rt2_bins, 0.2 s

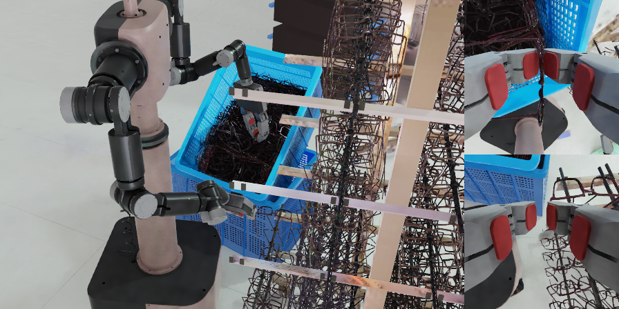R 363 -53 561, 26 60 -75, 94 -34 5, 22. L 391 322 651, 22 -1 -97, 64 -75 15, 10. Camera 448 -1503 1821, -8 82 -56, 100 10 0

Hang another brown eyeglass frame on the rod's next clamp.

0 123 127 133 130 127 131 195 126 119 131 118 132 121 233
